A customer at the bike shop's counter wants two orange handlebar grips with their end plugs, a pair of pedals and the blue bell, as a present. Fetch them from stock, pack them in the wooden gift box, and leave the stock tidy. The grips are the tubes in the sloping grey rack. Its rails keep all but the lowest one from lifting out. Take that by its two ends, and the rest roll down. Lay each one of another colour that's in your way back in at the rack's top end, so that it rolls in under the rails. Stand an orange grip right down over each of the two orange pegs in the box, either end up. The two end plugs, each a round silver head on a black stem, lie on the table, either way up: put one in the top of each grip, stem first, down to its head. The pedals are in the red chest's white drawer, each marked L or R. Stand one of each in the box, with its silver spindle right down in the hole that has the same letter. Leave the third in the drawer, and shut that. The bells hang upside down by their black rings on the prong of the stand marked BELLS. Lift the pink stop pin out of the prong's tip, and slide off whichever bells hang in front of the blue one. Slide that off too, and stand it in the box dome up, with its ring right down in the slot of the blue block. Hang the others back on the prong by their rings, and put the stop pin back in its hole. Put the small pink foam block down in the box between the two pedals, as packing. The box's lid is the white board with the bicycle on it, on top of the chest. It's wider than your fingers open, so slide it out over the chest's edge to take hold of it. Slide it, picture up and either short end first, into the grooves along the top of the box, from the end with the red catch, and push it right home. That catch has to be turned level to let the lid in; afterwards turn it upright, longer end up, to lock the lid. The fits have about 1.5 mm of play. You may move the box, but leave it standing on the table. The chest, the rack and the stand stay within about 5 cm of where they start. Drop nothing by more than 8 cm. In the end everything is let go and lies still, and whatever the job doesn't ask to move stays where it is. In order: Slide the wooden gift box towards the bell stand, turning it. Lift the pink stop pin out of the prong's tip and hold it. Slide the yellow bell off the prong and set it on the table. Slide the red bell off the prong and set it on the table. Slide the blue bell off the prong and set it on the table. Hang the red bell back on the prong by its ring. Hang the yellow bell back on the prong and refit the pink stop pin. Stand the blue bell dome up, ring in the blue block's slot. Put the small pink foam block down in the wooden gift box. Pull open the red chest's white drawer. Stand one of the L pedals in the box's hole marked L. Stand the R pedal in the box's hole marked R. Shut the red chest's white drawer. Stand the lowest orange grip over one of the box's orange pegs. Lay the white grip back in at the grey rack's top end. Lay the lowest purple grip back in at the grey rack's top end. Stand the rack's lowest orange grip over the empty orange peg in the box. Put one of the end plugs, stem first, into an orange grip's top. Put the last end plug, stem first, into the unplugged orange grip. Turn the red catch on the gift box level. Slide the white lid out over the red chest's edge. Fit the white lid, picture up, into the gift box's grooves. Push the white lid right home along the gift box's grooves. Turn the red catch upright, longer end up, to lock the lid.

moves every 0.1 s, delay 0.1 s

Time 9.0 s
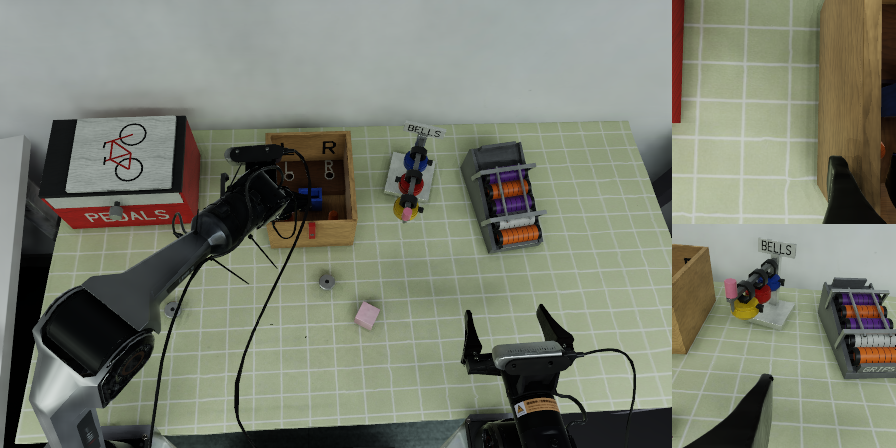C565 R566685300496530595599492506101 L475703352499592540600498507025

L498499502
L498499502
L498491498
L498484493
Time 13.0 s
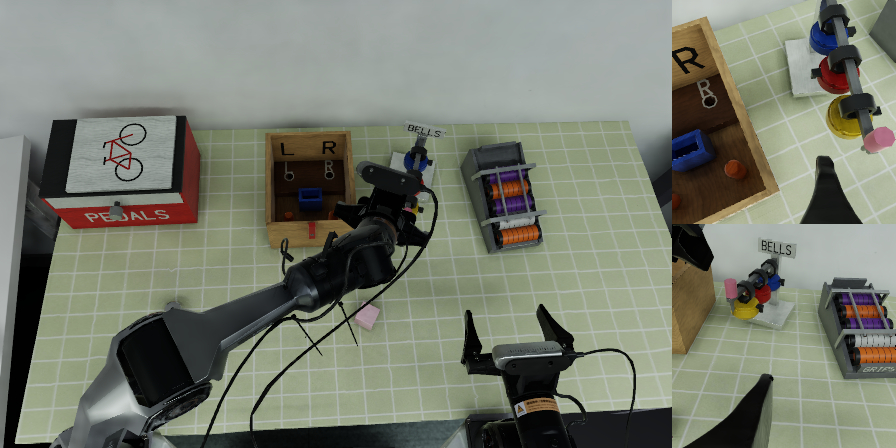C565 R566685300496530595599492506101 L525687342526574562593499463039

L514506498503504499500
L513506498502503499500
L512505498502503499500
L512505499502503499500
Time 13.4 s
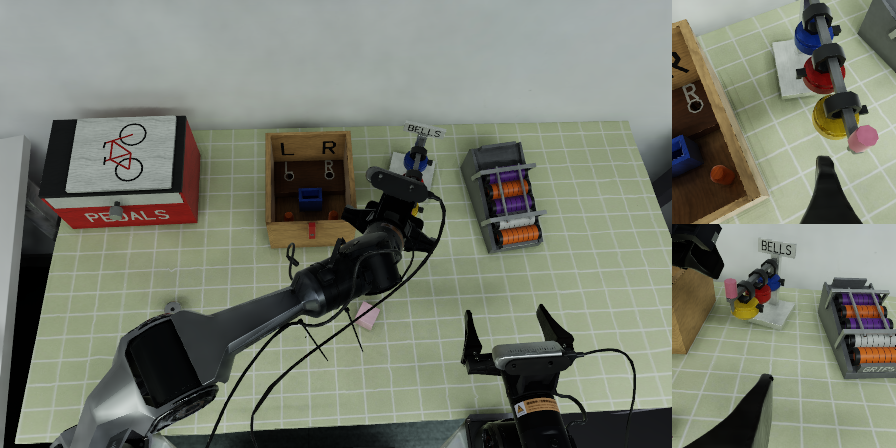C565 R566685300496530595599492506101 L529688341528573562591500459039

L512505499502503499500
L510505499502503499500
L508504500
L506503501
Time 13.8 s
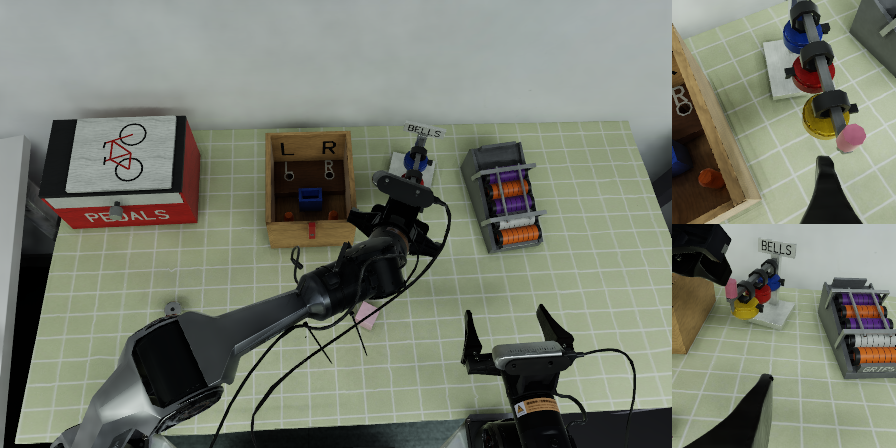C565 R566685300496530595599492506101 L531689340529572562591500457039

L504503501
L504503501
L504502501
L504503501
L503503501
L503502501
L504502501
L503503501
L503503501
L503503501
L503503501
L503503501
L503503501
L503503501
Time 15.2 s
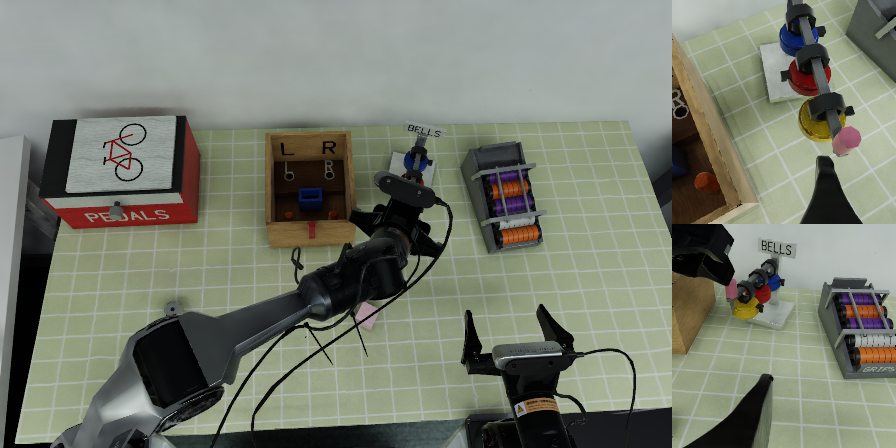C565 R566685300496530595599492506101 L532689340531572563590500457039

L502503500
L501502500
hold
hold
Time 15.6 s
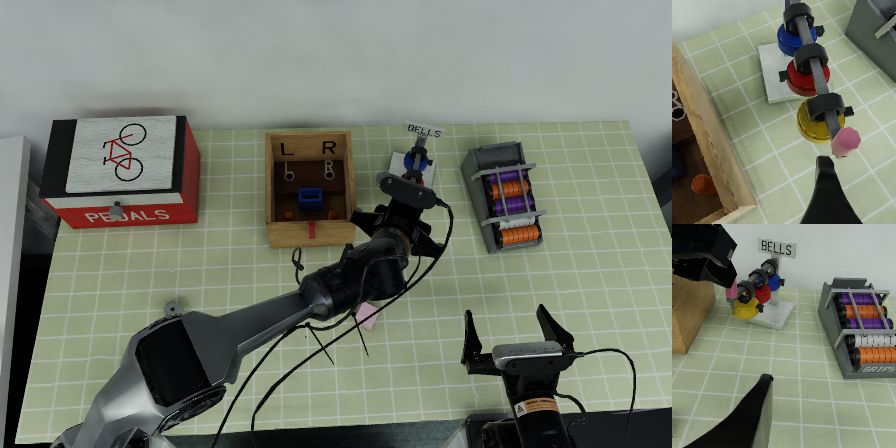C565 R566685300496530595599492506101 L532690340531572563590500456039

hold
L502504503
L503508506
L505511509
L505510512
L504509513
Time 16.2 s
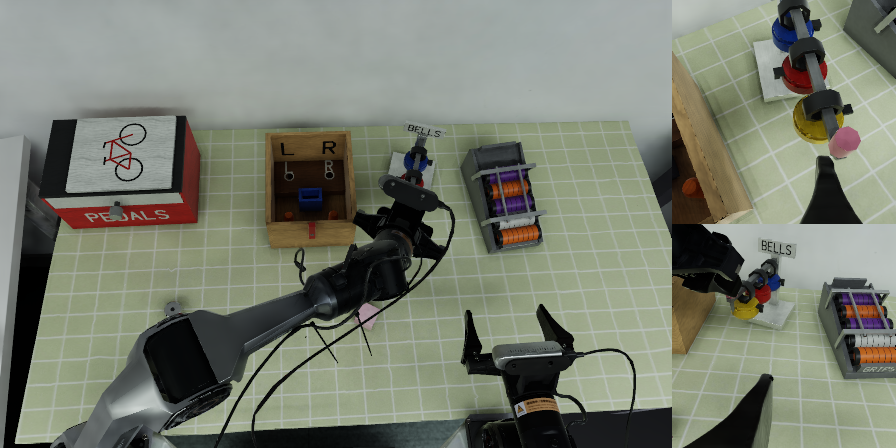C565 R566685300496530595599492506101 L534693341531572562589500455039

L503509515
L502507514
L501506512
L500503508
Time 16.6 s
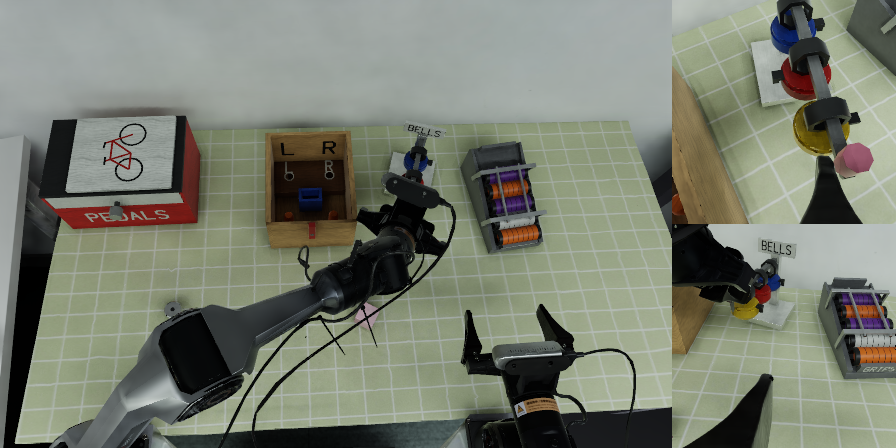C565 R566685300496530595599492506101 L535697344531572562590500456039

L499500506
L499498505
L498497504
L498497504500499500470
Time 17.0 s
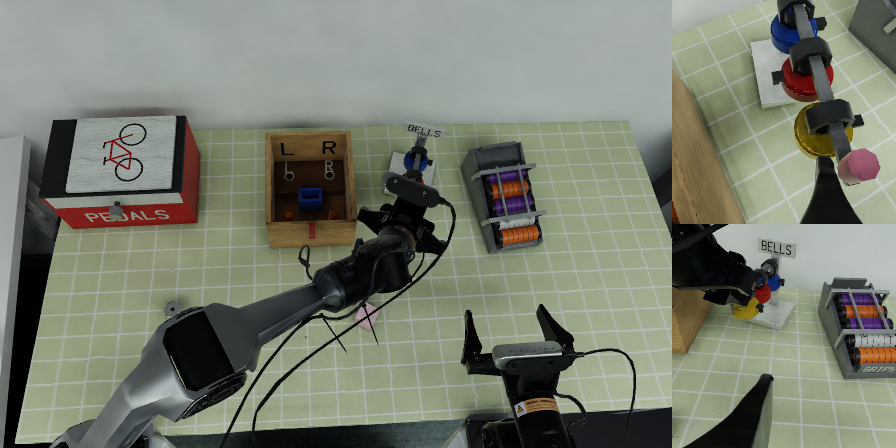C565 R566685300496530595599492506101 L536698345531572562590500456039

L498498504500499500470
L498498504500499500482
L498499503499499500494
L498499503499499500494
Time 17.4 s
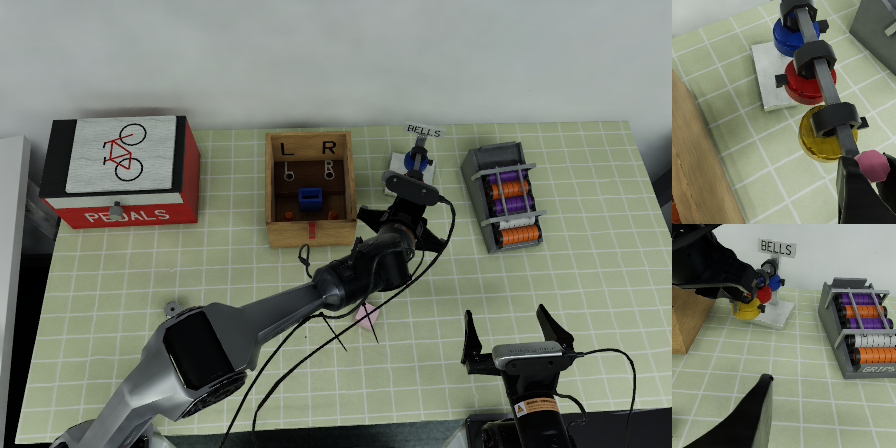C565 R566685300496530595599492506101 L536698346531572563590499456015

L498499503500500500494
R499494502496500502460 L498491502
R497489503492500504460 L498484502
R495480510486500507465 L498477502
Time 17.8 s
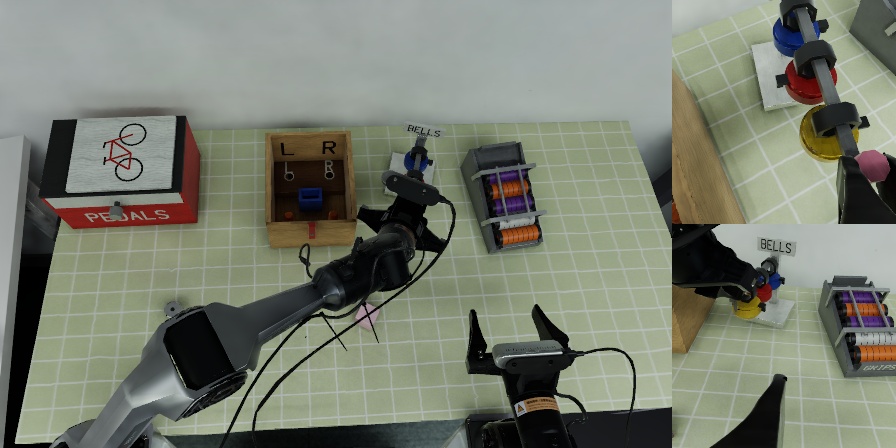C565 R566685300496532595600493506078 L536698346531572562590500456015

R492474515483500509485 L497472502
R490473524481502510495 L494466503
R488476530480503510500 L491461505500498499490
R487483533481504508500 L480465512499497500490
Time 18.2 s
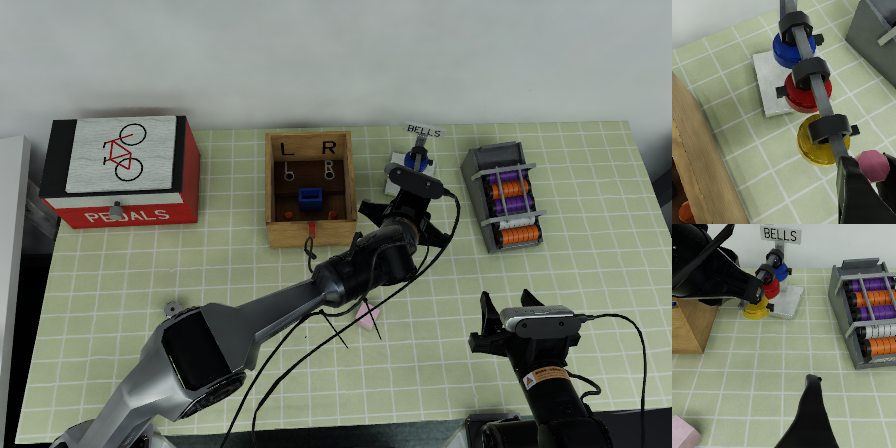C565 R564677306494549587600503506053 L536691346531572562590500455015

R487489533483504506500 L467474518498496501490
R489492532485505503500 L458482523498495501490
R488496534486505502500 L454486523498495501490
R485500536486505502500 L455488520498495501490
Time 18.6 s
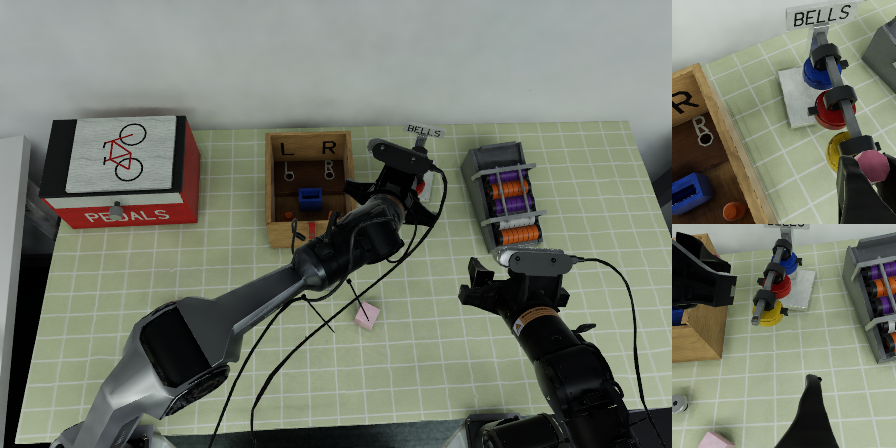C565 R559673316493564576599511500053 L527683351528572563591500459015

R484502538486505501500 L457487518498496500490
R489502526490504500500 L471490512
R488506526491504500500 L471490511499497499490
R486511528490504499500 L466489511499497500490
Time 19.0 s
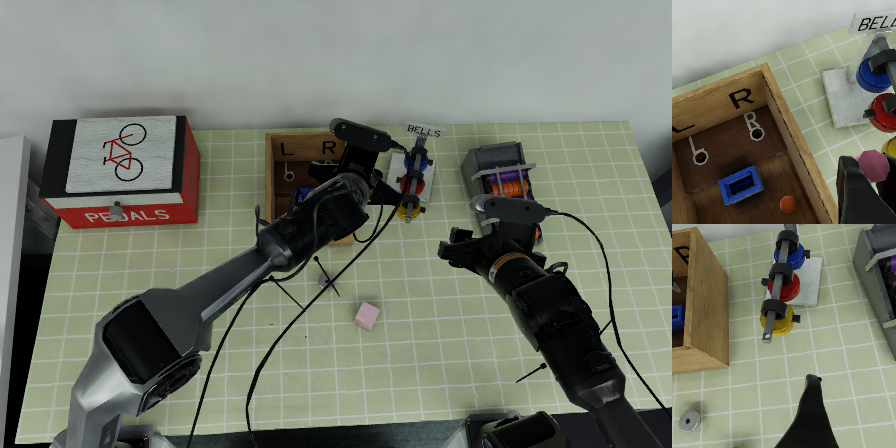C565 R554675327496575566599512493053 L514680356524574563593501464015

R482511534490505499500 L460488512499497500490
R488508525493504499500 L470489509
R487512523493504498500 L471490508499497499490
R485515526492505498500 L470491506499497499490
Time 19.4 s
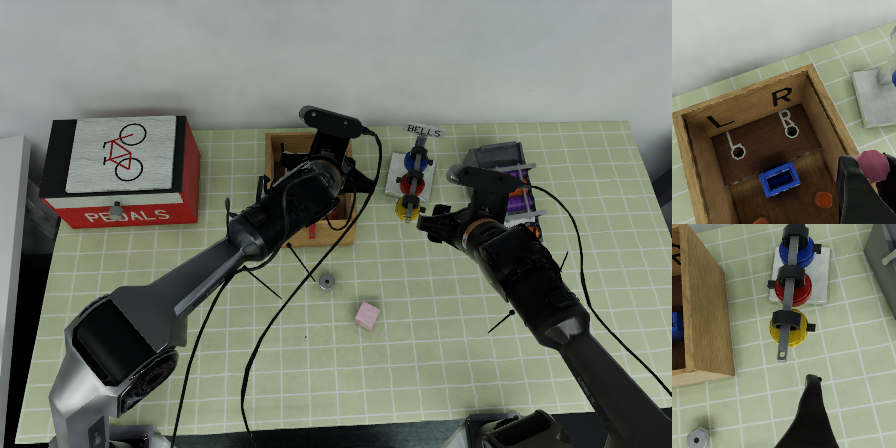C565 R549678335499581559599511488053 L504678359521574564594501467015

R481519530491505497500 L467491506499497499490
R482521528492505497500 L468490507499497499490
R484520523493505497500 L473491505
R487518519495504497500 L478493503500498499490
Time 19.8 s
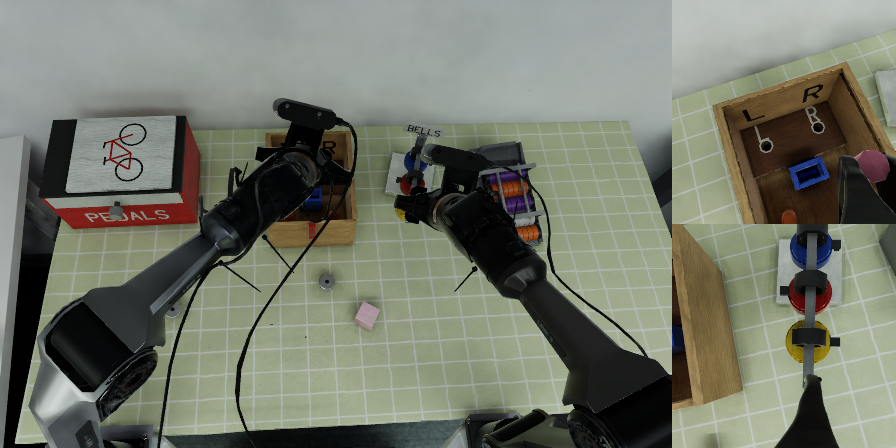C565 R543684343503586551598507482053 L495676361519575563595501470015

R491512514496503497500 L484494501
R493510511497502497500 L488495501
R494509510498502497500 L491495501
R494509508498502498500 L492495501
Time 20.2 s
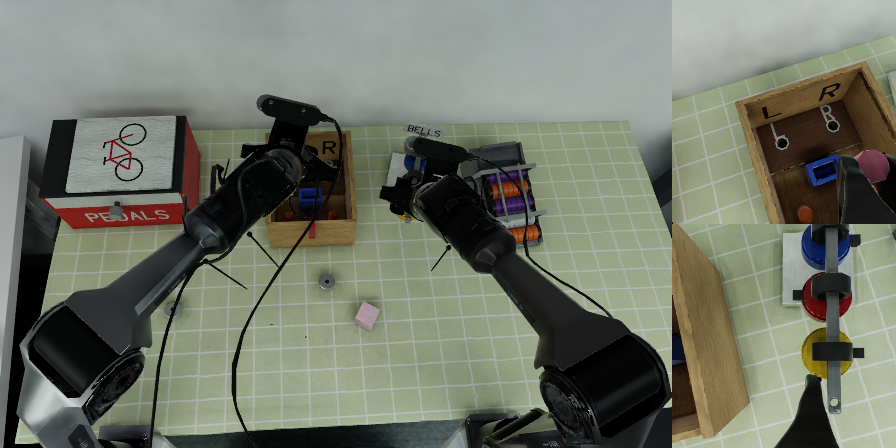C565 R539690348507588546598504478053 L490675362518575564596502471015

R495508507498502498500 L493495500
R496506506498502498500 L493496500
R498504505 L495496500
R498504505 L496496500
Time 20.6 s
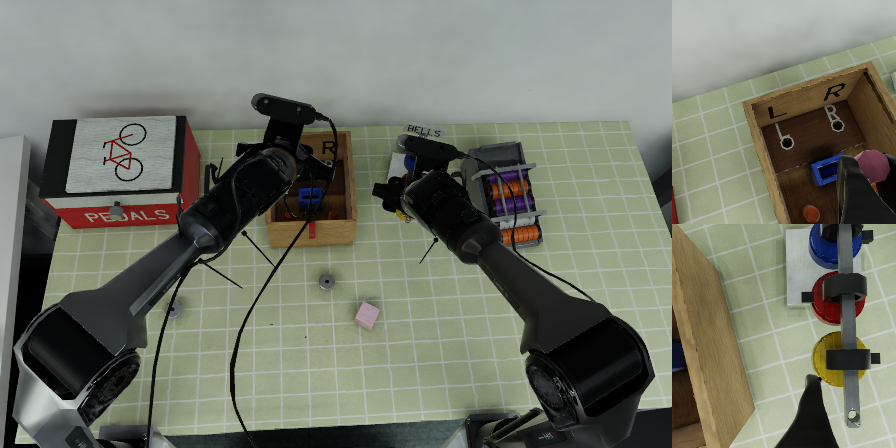C565 R537692350508589545597503476053 L488675362518575564596502471015

R497505505499501498500 L497496500
R497505505 L497496500
R498503504 L497496500
R500501502 L497496499
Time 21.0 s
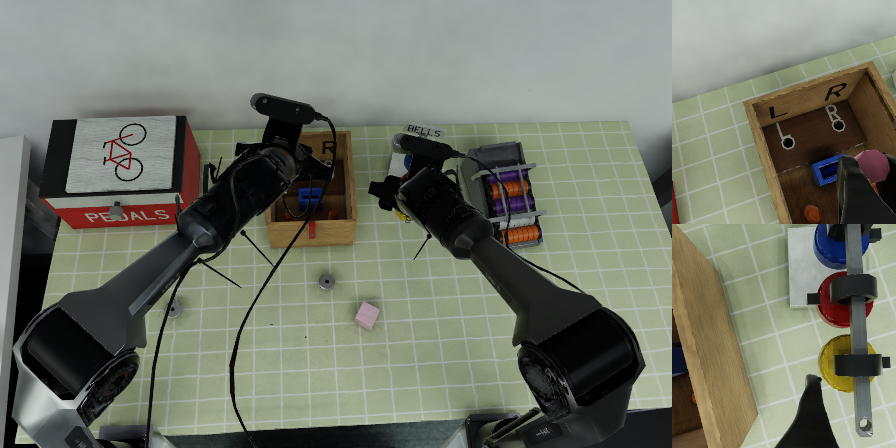C565 R536694351510589544597502475053 L488675362518575564596502471015

L498496499
L498497500
L499498500
L499498500
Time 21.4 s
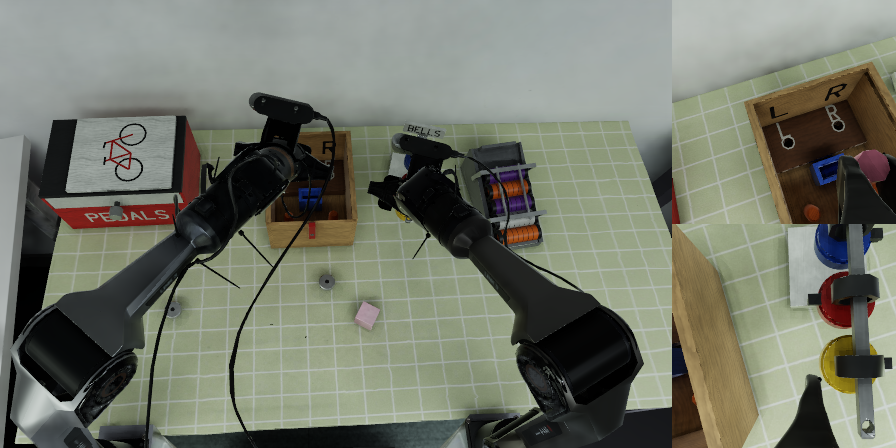C565 R536694352510589544597502475053 L488674362518575564596501471015

L499498500
L498498500
L499498500
L499498500
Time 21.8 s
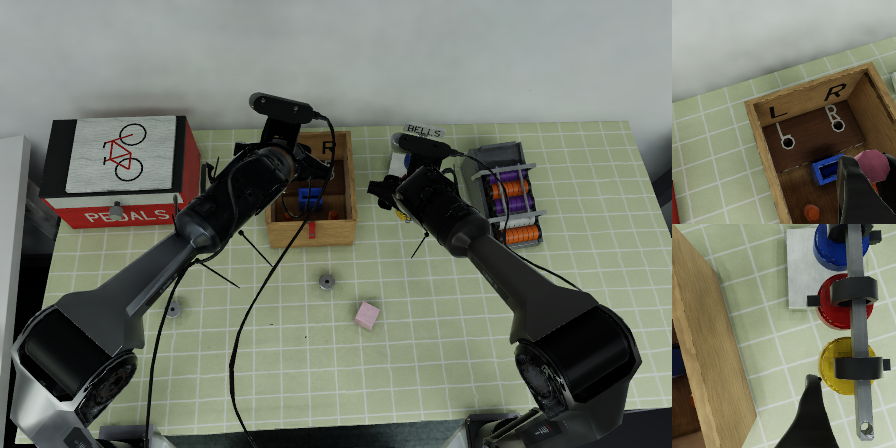C565 R536694352511589544597501475053 L488674362518575564596501471015

L499498500
L499498500
L499498500
hold
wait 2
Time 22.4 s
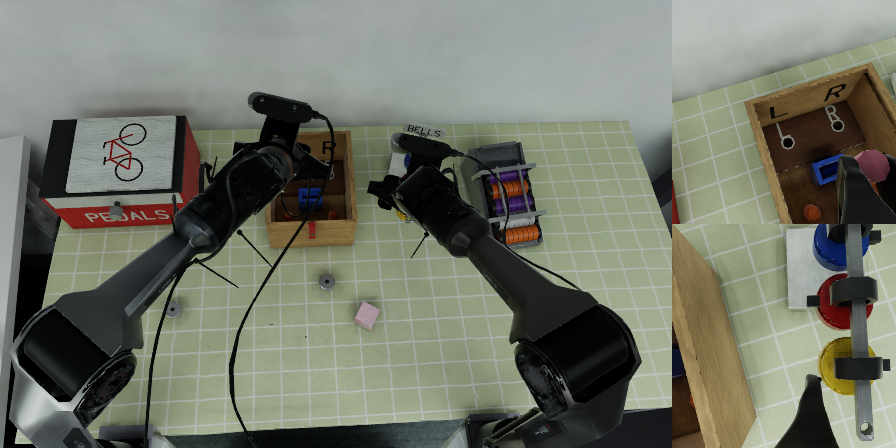C565 R536694352511589543597500475053 L487674362519575564596501471015

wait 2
R501507503499499500500
R503514506
R504520508500498499500
R505522510501497500500
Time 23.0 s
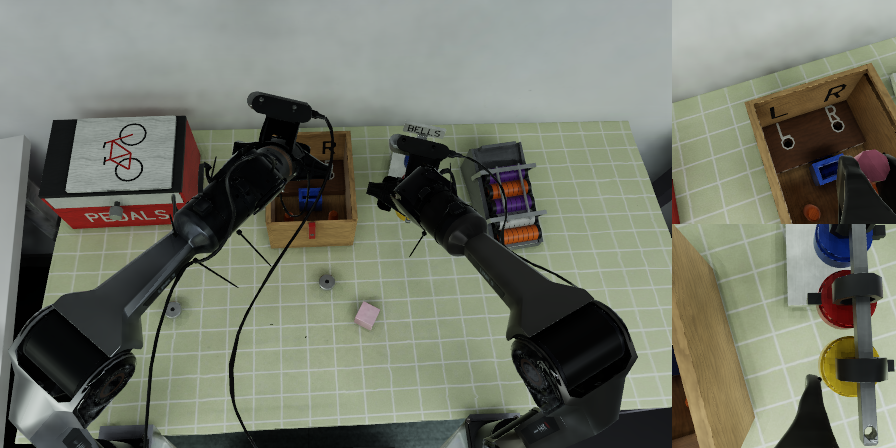C565 R536696352511590542597500475053 L487674362519575564596500471015

R506520508501497500500
R506518507
R505511504
R504506502
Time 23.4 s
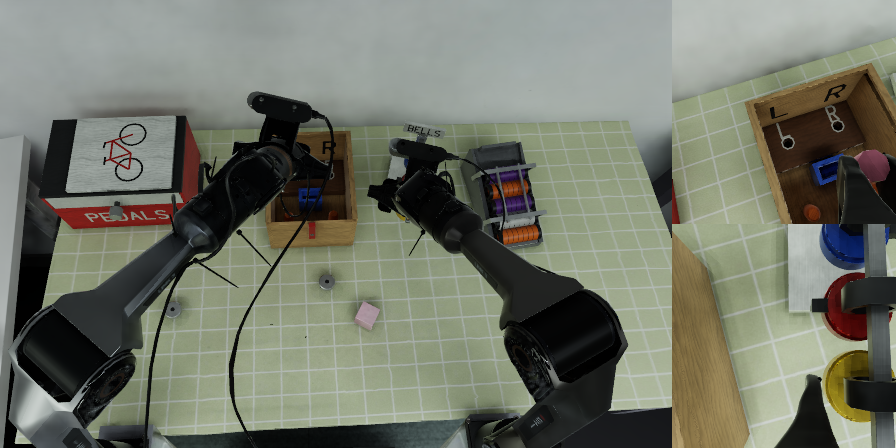C565 R537702355510590543597500477053 L487674362519575564596500471015

R503504501
R503503501
R503503500500499500466
R503503500500499500466
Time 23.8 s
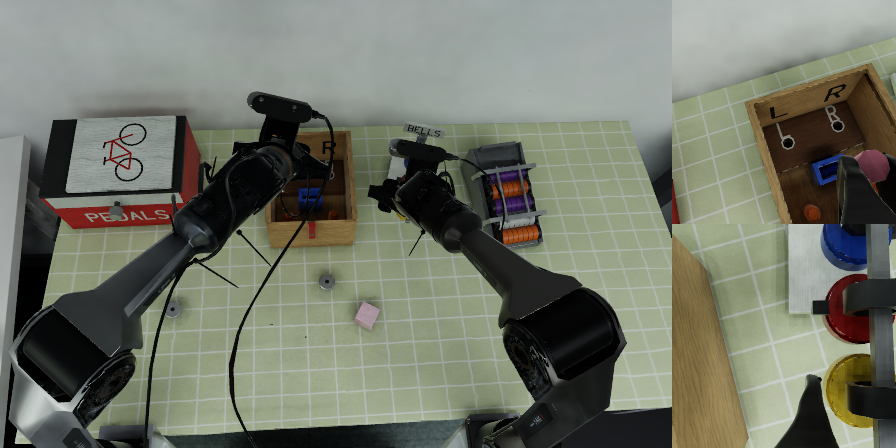C565 R537703355510590543597500477047 L487674362519575564596500471015

R503503500500499500480
R502503500500499500489
R502502500500499500489
R502502500500499500489
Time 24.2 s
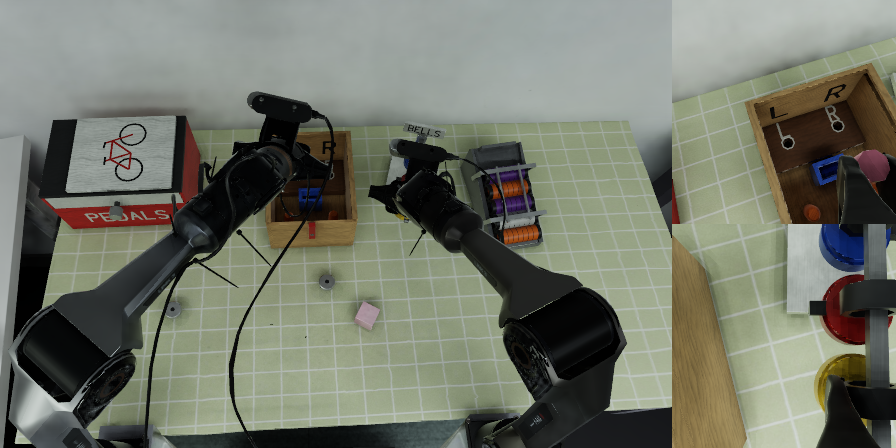C565 R537703355510590543598500478031 L487674362519575564596500471015

R501499497
R500495495
R498496486
R496497477
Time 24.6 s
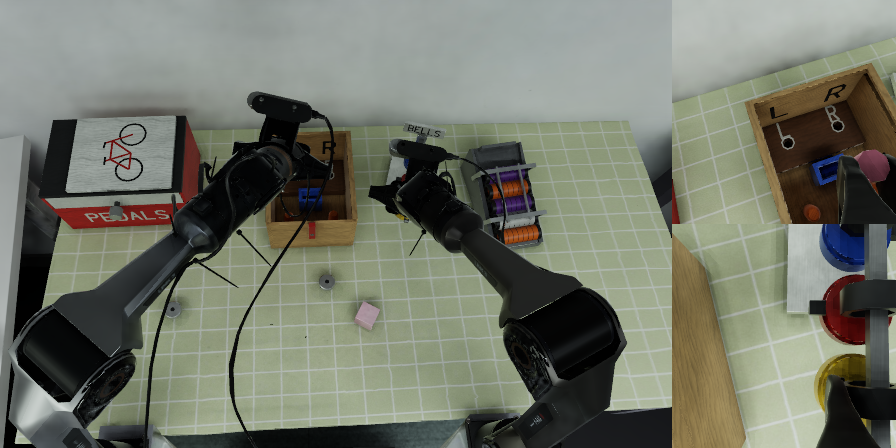C565 R537703355510590543598499479031 L487674362519575564596500471015

R495498472
R494498471
R494498472
R494498473
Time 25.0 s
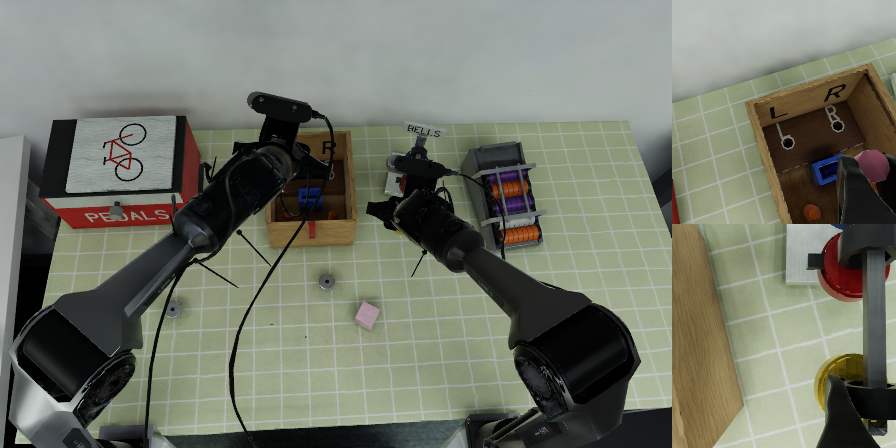C565 R536703347510590543598499479031 L487674362519575564596500471015

R496497478
R497497482
R498497484
R498497484500501500490
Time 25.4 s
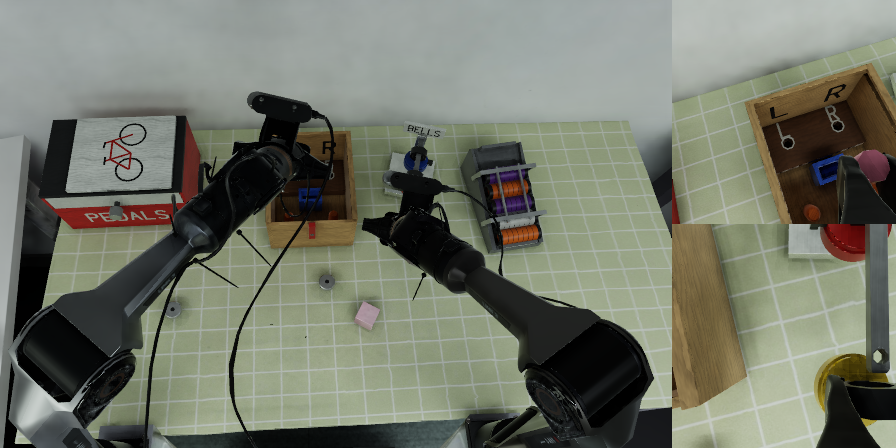C565 R534703341510590543598499479031 L487674362519575564596500471015

R507499476499503500490
R516500468499505500490
R525502463499506500490
R528503463500507500490
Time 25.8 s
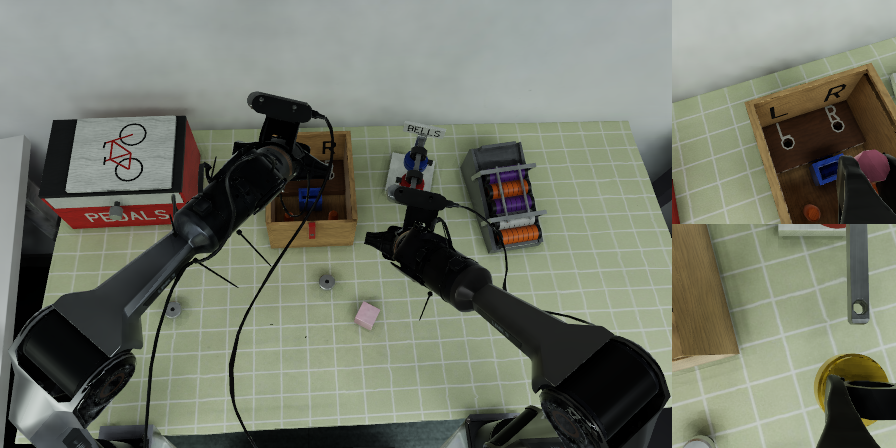C565 R536703333510590543597500477031 L487674362519575564596500471015

R529504463500507500490
R521502474500505500490
R520504474500505500490
R522506472500505500490
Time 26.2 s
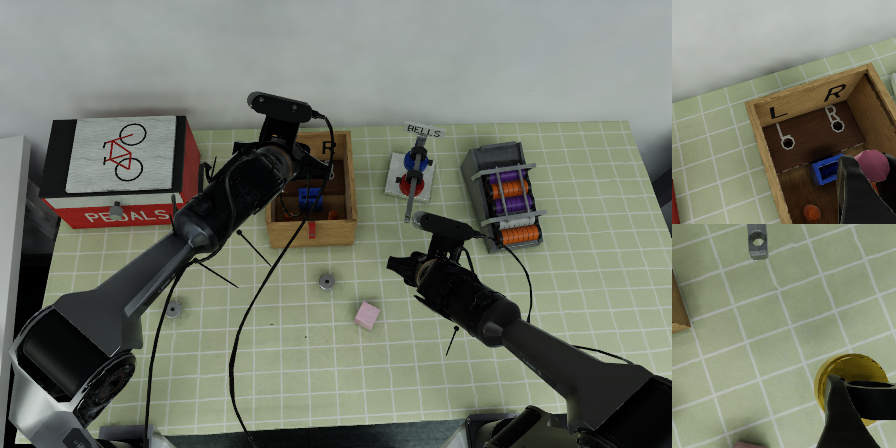C565 R544704323513590541596499471031 L487674362519575564596500471015

R527508466500506500490
R520506474501505500490
R520507475501505500490
R522510473501505500490
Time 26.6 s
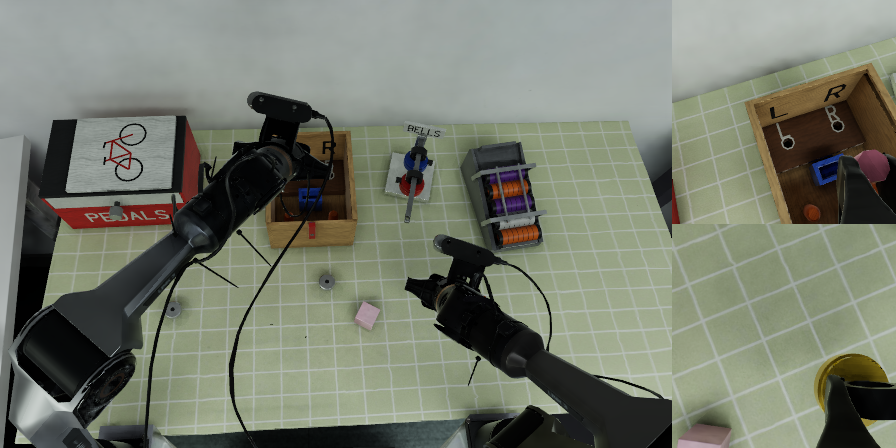C565 R552706314516590540594499465031 L487674362519575564596500471015

R526512467500506500490
R527515466500506500490
R527517467500506500490
R519513477501505500490
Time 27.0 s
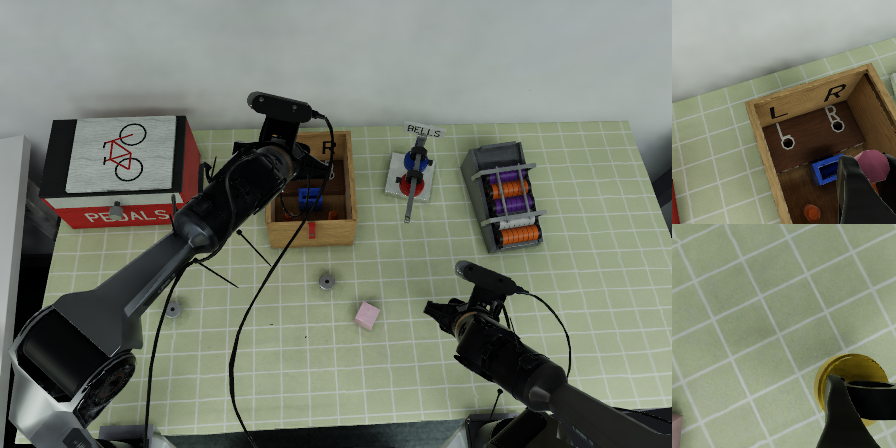C565 R560710304518590539592499460031 L487674362519575564596500471015

R512515486501503500490
R507519492
R503519496
R500517498
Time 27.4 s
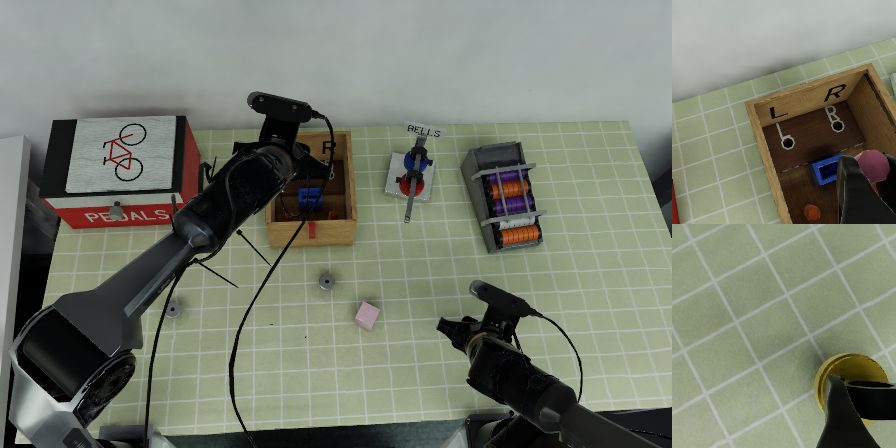C565 R565715299520590539590499456031 L487674362519575564596500471015

R499511499
R500506498
R500503498
R501503497
